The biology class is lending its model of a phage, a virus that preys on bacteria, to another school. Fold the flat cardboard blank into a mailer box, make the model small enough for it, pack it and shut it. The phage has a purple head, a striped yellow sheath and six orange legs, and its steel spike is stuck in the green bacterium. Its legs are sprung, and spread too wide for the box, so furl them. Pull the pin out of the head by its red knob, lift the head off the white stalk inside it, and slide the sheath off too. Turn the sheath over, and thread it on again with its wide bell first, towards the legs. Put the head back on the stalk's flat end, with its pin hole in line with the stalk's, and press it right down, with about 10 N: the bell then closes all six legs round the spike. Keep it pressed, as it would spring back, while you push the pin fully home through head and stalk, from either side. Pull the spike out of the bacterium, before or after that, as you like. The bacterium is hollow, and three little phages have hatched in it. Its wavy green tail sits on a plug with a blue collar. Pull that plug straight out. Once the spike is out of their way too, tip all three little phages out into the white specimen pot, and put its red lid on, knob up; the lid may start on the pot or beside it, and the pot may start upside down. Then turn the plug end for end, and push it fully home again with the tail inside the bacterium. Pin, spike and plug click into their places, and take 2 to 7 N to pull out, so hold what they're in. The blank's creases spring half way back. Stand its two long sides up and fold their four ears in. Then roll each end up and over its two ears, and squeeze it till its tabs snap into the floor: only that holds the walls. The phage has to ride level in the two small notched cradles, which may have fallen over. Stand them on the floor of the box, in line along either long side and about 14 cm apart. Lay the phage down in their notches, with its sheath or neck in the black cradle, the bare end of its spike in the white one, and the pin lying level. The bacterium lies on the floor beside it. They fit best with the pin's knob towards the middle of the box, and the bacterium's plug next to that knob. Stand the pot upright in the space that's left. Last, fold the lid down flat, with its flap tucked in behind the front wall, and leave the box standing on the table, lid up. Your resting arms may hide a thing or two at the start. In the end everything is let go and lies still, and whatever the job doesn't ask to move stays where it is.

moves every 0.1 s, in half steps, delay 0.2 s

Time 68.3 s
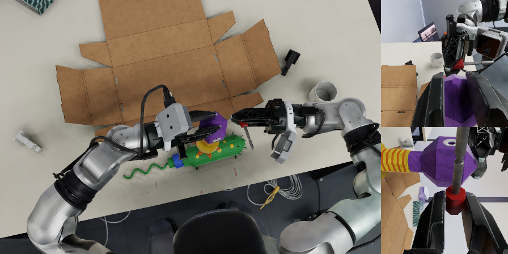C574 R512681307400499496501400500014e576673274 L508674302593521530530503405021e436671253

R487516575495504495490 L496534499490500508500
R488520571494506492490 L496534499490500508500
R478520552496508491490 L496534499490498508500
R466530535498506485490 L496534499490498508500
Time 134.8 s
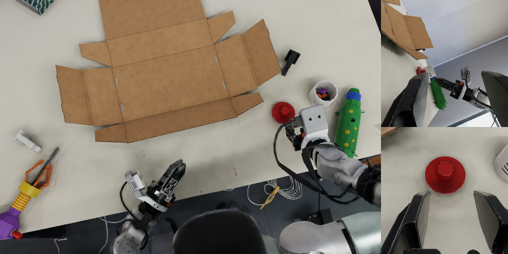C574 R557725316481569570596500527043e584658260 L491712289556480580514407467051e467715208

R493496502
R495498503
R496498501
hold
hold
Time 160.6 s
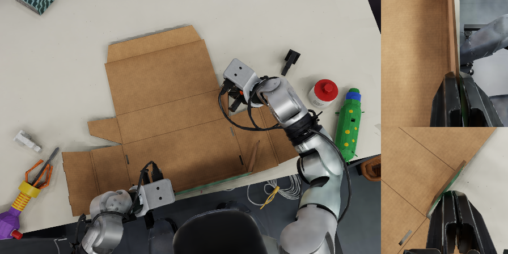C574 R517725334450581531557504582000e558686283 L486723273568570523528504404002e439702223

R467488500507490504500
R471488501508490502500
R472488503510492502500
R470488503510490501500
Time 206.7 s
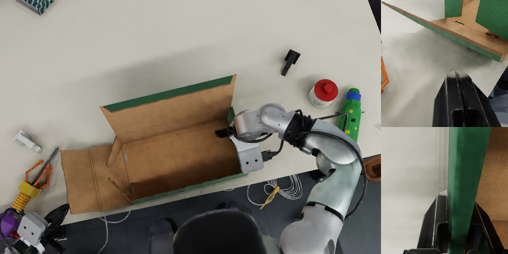C574 R522731307498600507403500474009e561675285 L424726266553539576582500443000e433686209

L571500522515526506500
L567498521520536511500
L564498514519540513500
L565498512519538513500
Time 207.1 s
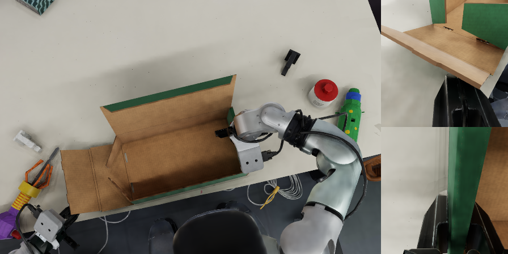C574 R522731307498600507403500474009e561675285 L434727269558537573577504437000e433685208

L564496510521536516500
L553496509526530521500
L543496511530524526500
L532494512534520529500
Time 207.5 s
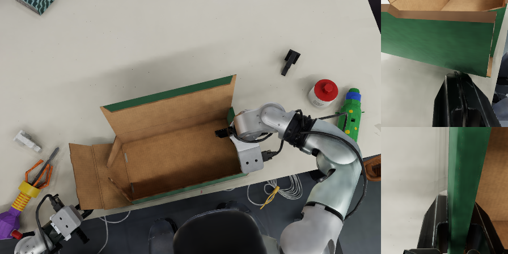C574 R522731307498600507403500474009e561675285 L443727271568536564562518423000e433688210

L525490515536520530500
L518486517536518530500
L516486517536518530500
L514486516536518530500
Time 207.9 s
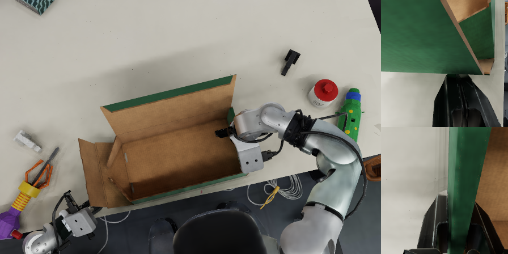C574 R522731307498600507403500474009e561675285 L448726273569537562547541422000e433689211

L516486518536518530500
L514486520536518530500
L511488521536518530500
L511488523536518528500
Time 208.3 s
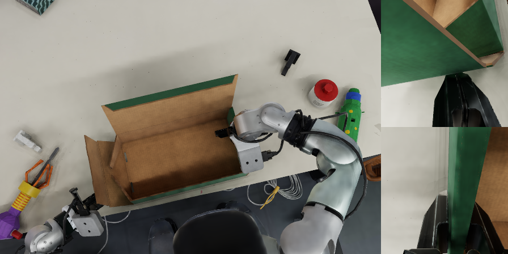C574 R522731307498600507403500474009e561675285 L450725275568539562530562428000e434691212

L511488521536516528500
L511488521536516530500
L511486521536518530500
L511486523536520530500
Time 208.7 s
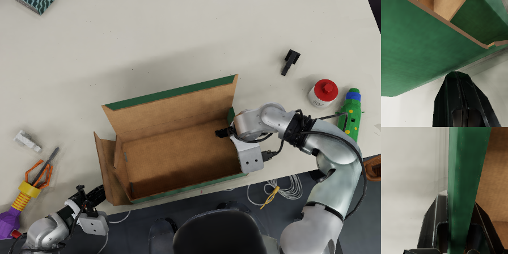C574 R522731307498600507403500474009e561675285 L451724278567539563512579439000e435695215

L509488521536518530500
L509492521536518530500
L509492521536518530500
L506494518532516529500
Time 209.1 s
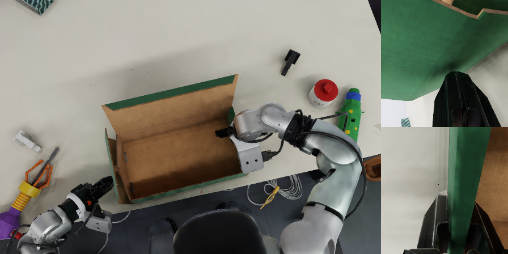C574 R522731307498600507403500474009e561675285 L452723282566538564491589456000e438700219

L506496516530516528500
L505498512521512524500
L509498515521514522500
L510492517526514521500
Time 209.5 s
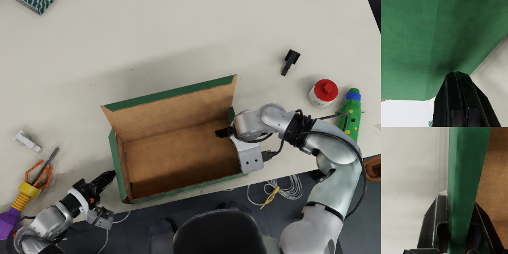C574 R522731307498600507403500474009e561675285 L452723285565538566473593473000e440703223

L510492517524514520500
L510496511515508514500
L508494508509506506500e493492496
L511492507506504501500e495492497
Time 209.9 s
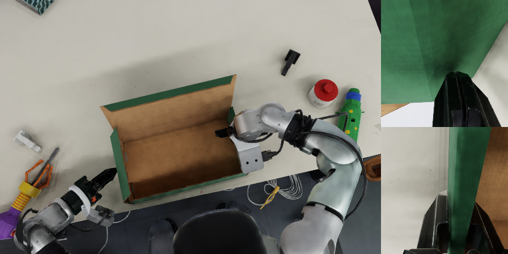C574 R522731307498600507403500474009e561675285 L453723286565538566461591485000e440703224

L514492503503504497500
L516490504505504495500
L514492503505506495500
L510494502
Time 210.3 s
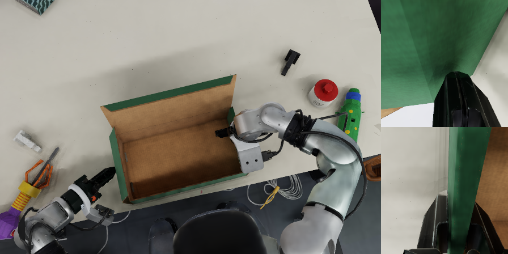C574 R522731307498600507403500474009e561675285 L452723287564539566459590486000e439702223

L504500501
hold
hold
hold
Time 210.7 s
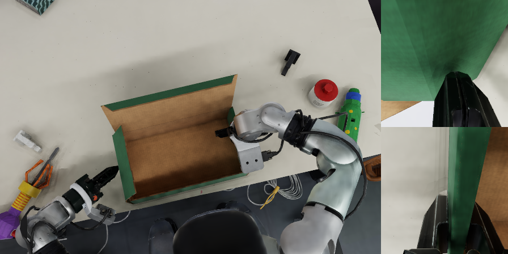C574 R522731307498600507403500474009e561675285 L454722287566537566460591489000e439702223

hold
hold
L508482502495500511540
L516464504492502523540
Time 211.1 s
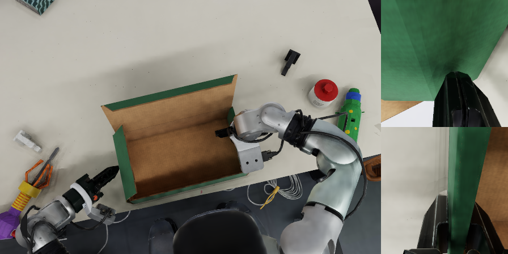C574 R522731307498600507403500474009e561674285 L454722287566537565460591489000e439702224

L527450507493506529540
L540454506490512531532e464448487
R494500499 L540482504483512533519e468448498
R494500499 L532506504479508534507
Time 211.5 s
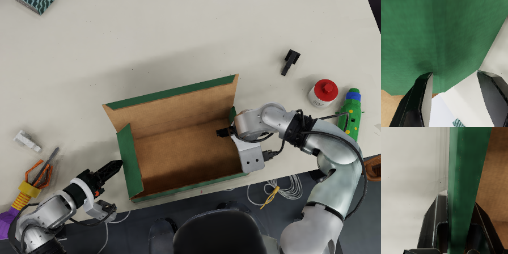C574 R523731307500600507403501475009e561674285 L455718288559552562444582485049e437699224

R494500499 L526512504479506534500
R494500499 L514516502476506537500
R494500499 L509520498476504539500
R494500499 L505524497476504539500
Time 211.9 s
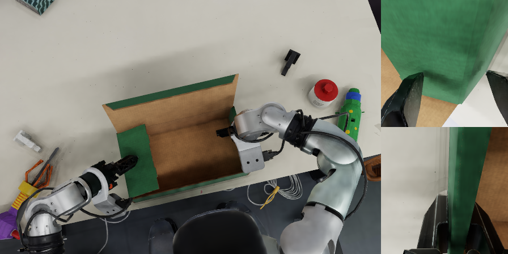C574 R523731307500600507403501475009e561674285 L460717289548571552425564482061e432691226

R494500499 L501528494474502539489
R494500499 L500530494474502539489
R494500499 L493532494473500541493
R494500499 L496534493473500541500
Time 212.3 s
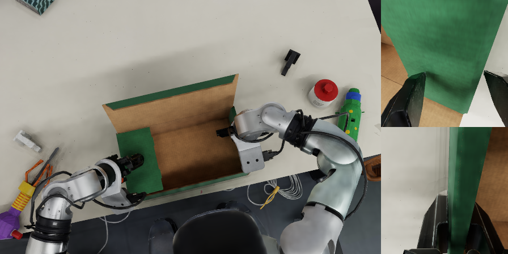C574 R523731307500600507403501475009e561674285 L462720290531586540411541479054e431687233

R494500499 L494538492469498540490
R494500499 L489540493468498537490e515486553
R494500499 L485540492467498525482e513480545
R494500499 L484538490470496513486
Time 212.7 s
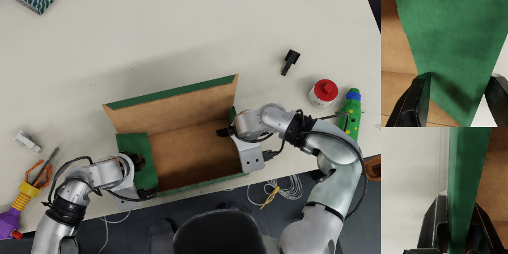C574 R523731307500600507403501475009e561674285 L462725290509596526404515477045e433686242

R494500499 L488534491474496506493
R494500499 L491526494481498503500
R494500499 L492516500487498503500e504482517
R494500499 L486508498493498502470e498474508
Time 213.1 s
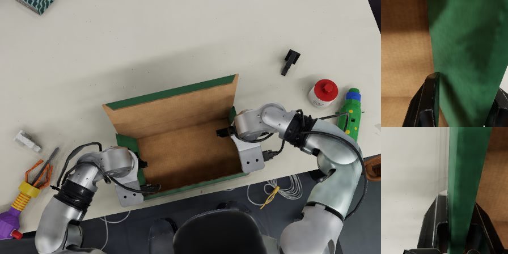C574 R523731307500600507403501475009e561674285 L460730288500599511403503475030e435683248

R494500499 L480506497495496503470
R495500497 L486504497499496498484
R495500497 L494504500499498498492
R494500499 L496502501500498500492
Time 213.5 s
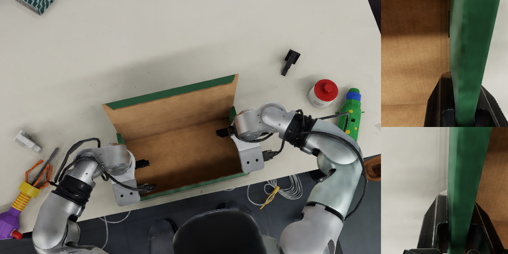C574 R523731307499600507403501475009e561674285 L457731288498600507403500475009e435680249

R496500499 L496502501500498500492
R496500499 L496502501
R496500499 L496504501
R496500499 L496504501
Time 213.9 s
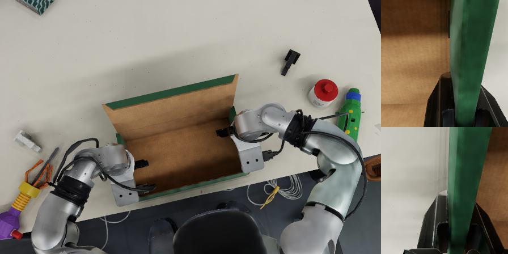C574 R522731307499600507403501475009e561674285 L457731288500600507403501476009e434680249

R496500499 L496502501
R496500499
R496500499
R496500499
R498500500 L500502500
R500500500 L502500500
R500500500500500500518 L502500499500500500518
R500500500500500500518 L502500500500500500518
R500500500500500500514 L502500500500502500514
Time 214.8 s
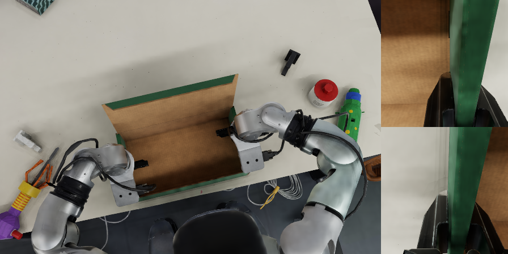C574 R522731307499600507403501475010e561674285 L457732288500600507403501475010e434680249

R500496502 L499496504
R500496502 L501496504
R500496502 L501496504
R500496502 L501496504
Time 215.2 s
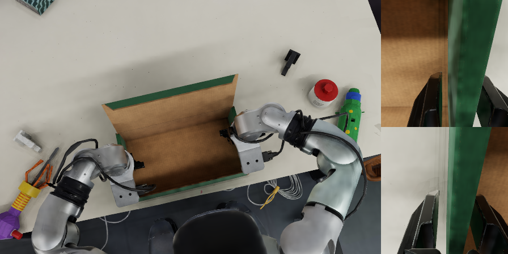C574 R522732306499600506403501475026e561675285 L457732287500600506403501474025e434680249

R500474502 L501474502
R500452500 L500452498
R499432498 L506432493e490444498
R498424493 L506424491e492436498
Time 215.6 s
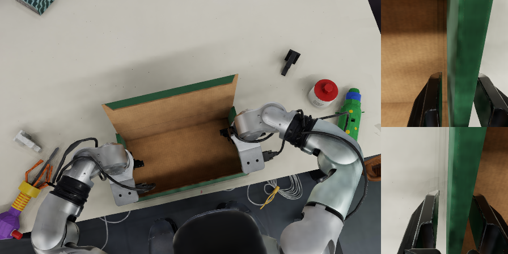C574 R522729307499600507403501475026e562673285 L457730288499600507403500475025e434679249

R500412494 L505418489
R500404494 L508416485493500496500
R514438493490524516540e523452481 L496450493507488471515
R529476493480548530540e545470468 L484490500522476446515
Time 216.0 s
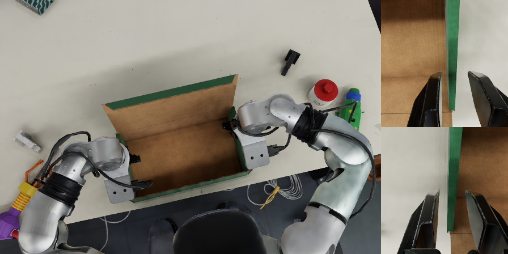C574 R522715307499600508403501475026e564666285 L457715288498600509403500476025e433669248

R543504494474564537532 L469512509534466432508e471508418
R534508494474566539513 L468508521540466434500e481508427
R539502502478568540505 L459504523541462436500
R540500504479570540500 L457506522539462436500
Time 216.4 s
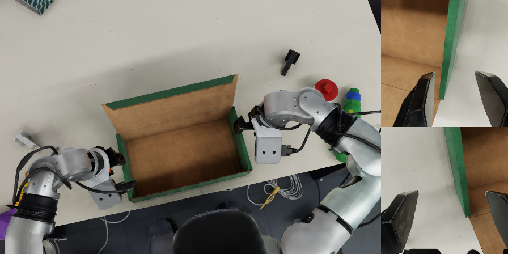C574 R529710306485599500401485503069e571661279 L453713287525594522413532463039e429668238

R546498507481572541500 L449500522541458438500
R548498508481572541500 L445498523540454440500
R552500507482572539500 L437496519536450441500
R554502507480572536500 L432496522536446441500
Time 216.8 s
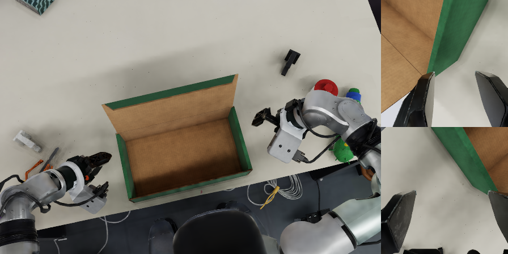C574 R538711306462593499417467546072e579659270 L447716290551571549444570456039e428671229

R562502508483574535500 L429498519529442441500
R568502509483576535500 L427500512524438444500
R574502509483578533500 L425494512520432445500
R580502510482578529500 L427494512518430447500
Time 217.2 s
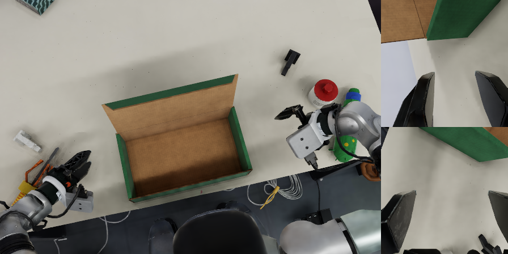C574 R548712306446584509453461579072e583657262 L436717293551542575487590459039e428678226

R588504510483580525500 L429492513513428448500
R595506510482582520500 L433494512509428447500
R599506509482584516500 L440496508506428446500
R601510507478584513500 L443498504502428445500
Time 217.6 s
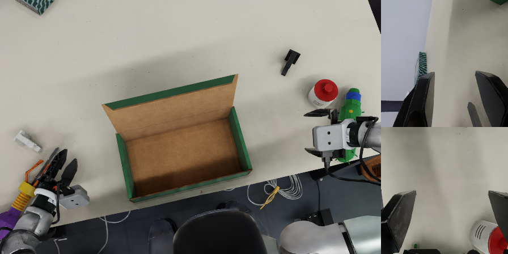C574 R561714307441576527499466594072e584655258 L425718294525522594531591471039e429682222

R602512505475584508500 L448498503499428446500
R599514500471582507500 L454500503500430444500e501496480
R591514498468582504500 L459504500499430446500e502500486
R583516496464582505500 L463504499499430446500
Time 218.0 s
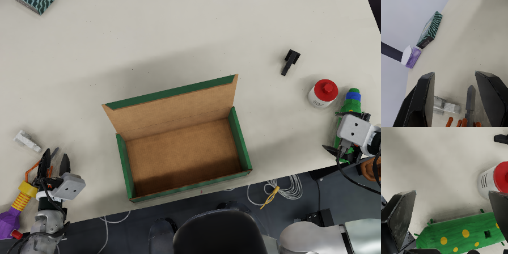C574 R576715308451576543545480587072e584653255 L416718296491517598566575493039e429681218

R571516495464582505500 L469500500499432446500
R563514497463582507500 L474506497498432444500
R553514495463580509500 L478508497498432444500
R547512495462580511500 L483512496498434444500
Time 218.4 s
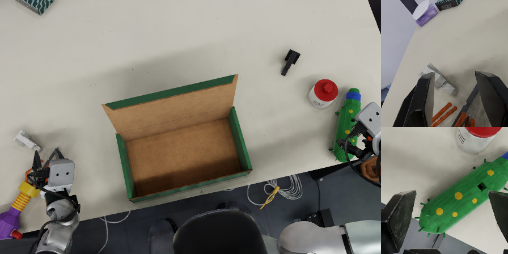C574 R587717308468583546580498559072e584652255 L410718296458524587583550526039e430682218

R537512493464578513500 L485512494500434444500
R533510492463580515500 L485512494500434444500
R525508492470568513500 L487508493501444455500
R521506491475556510500 L486506490499452463500
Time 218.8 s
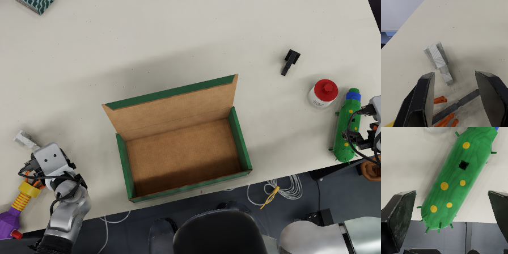C574 R591719309481590538598513517072e583654258 L407719296438542566577521560039e430686223

R519504490482542508500 L488504491500466475500
R515504491486534507500e501524513 L491504494499472479500e510520519
R516502494489526503500e502522507 L493502494500480485500e510518511
R513498497493518502500 L493496496501486490500
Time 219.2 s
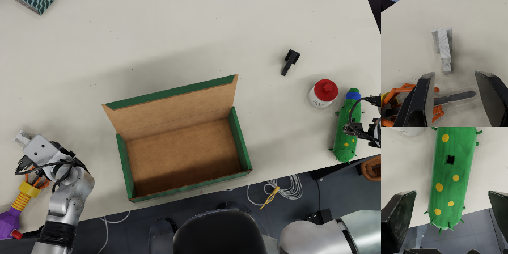C574 R592721308485594530597520486072e583658263 L406721296433556549561505579039e432689229

R508490508500510500500 L491492496500492498500
R517494496499506496500 L494494499
R514500493499504496500 L498496500
R514500493
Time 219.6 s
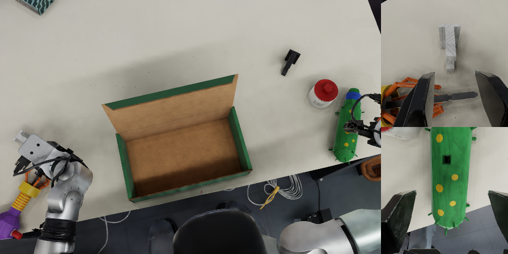C574 R592721309484595529594523476072e583660264 L405721295433560543555502583039e433691231

R514500493
R511498497
R509500496
R507500496
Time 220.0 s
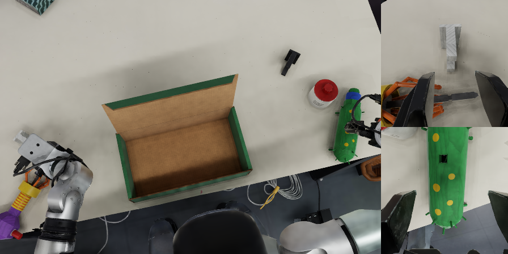C574 R593721308486595528595522476072e583660264 L405721295432560543555502584039e433692231

R503500497
hold
hold
hold
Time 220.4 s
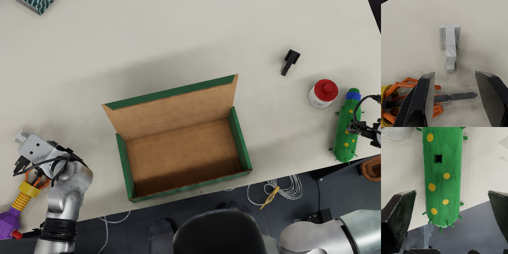C574 R594721308487595528595521475072e583660263 L405721295432560543555502584039e433692231

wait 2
R485530511
R472560522498498500500
R471568526
R484558523
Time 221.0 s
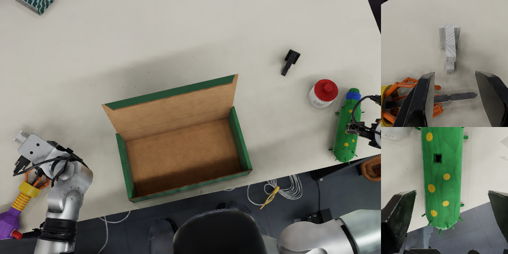C574 R593724308487595528595520475072e583662264 L405721295432559543555502584039e433692231

R498538516
R502526509
R505512503500500498460e500522502
R501506504500498498460e500516498
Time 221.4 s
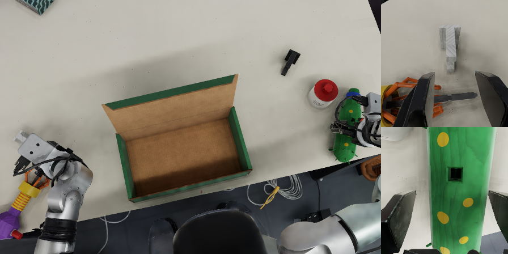C574 R589733312485595527594522475072e581668268 L405721295432559543555502584039e433692231

R499498506502498500460
R498496508502498500460
R499498506502500500460
R499498504500500498460
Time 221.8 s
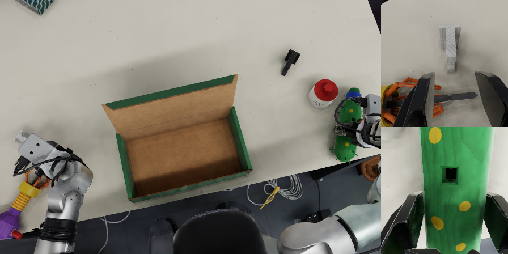C574 R590735312486595527595521475052e581670268 L405721295432559543555502584039e433692231

R495462503502498500490
R493428502
R478418498508470508490
R459432492513444514490
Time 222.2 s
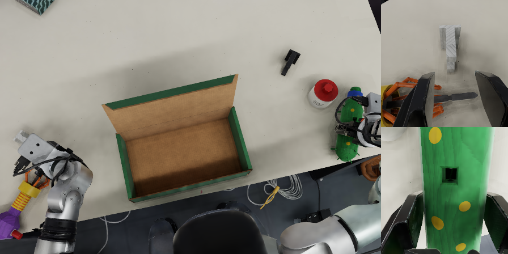C574 R590731312487595527595520476052e582669267 L405721295432559543555502584039e433692231

R445448480514424510490
R435450479514420510490
R412456473512418509490
R402456471513418507490
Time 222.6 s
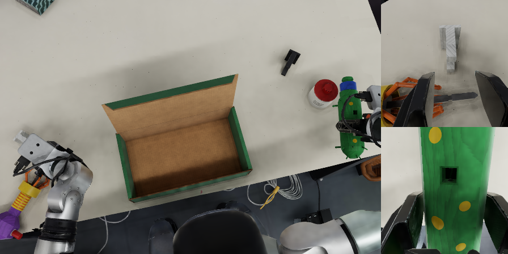C574 R584718311471591529596528507052e583660263 L405721295432559543555502584039e433692231

R387462465509422504490
R378466467509424504490
R375472466508430502490
R376476467507434498490
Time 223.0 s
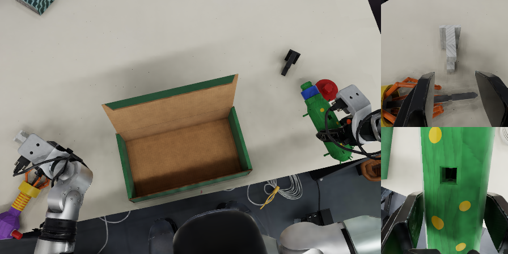C574 R567711305456588516580530551052e583655260 L405721295432559543555502584039e433692231

R377480465505440495490
R379486465505442495490
R383490464504446493490e471556573
R385492467504450491490e451554587
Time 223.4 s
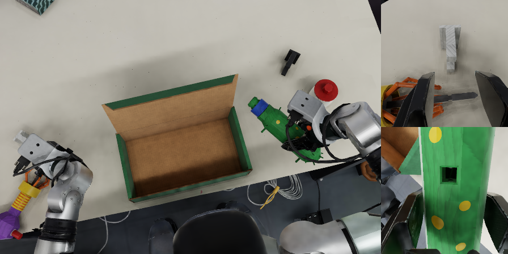C574 R545707300452588501553528580052e581657264 L405721295432559543555502584039e433692231

R386494469505452489490
R391494472507456487490
R390506464500454485490
R391508466500454485490
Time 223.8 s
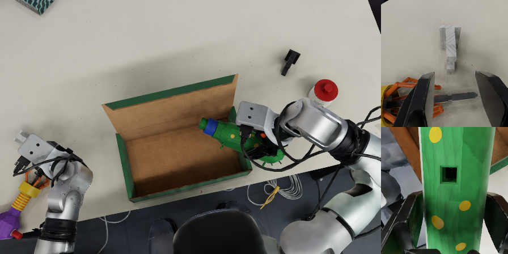C574 R523706295457590490526523594052e572665278 L405721295432559543555502584039e433692231

R388514469500450485490
R387520473500448485490
R411520494505454487490
R435520502504458491490
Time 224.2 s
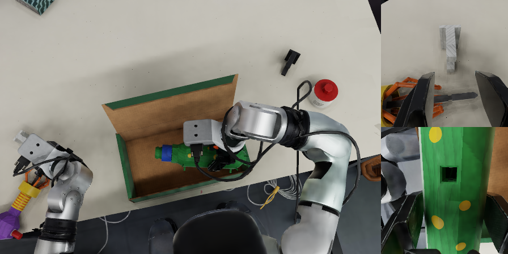C574 R502707288470592477496523597052e552664289 L405721295432559543555502584039e433692231

R459518508504468493490
R464512505503470497490
R472506505504478499490
R478502505504484499490
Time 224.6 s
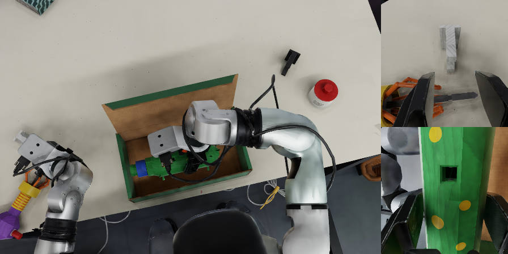C574 R491710287481594471475524594052e537660290 L405721295432559543555502584039e433692231

R485496502504490501490
R489494501504494501490
R492494500
R492494500
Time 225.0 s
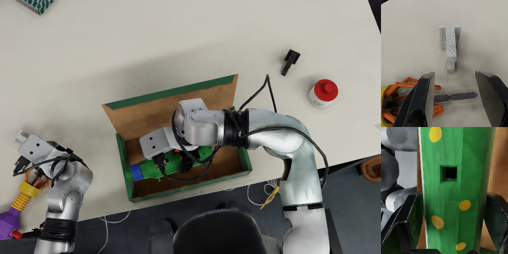C574 R488711288484594470468524592052e533660290 L405721295432559543555502584039e433692231

R492492500
R492492500
R496494501
R496498499
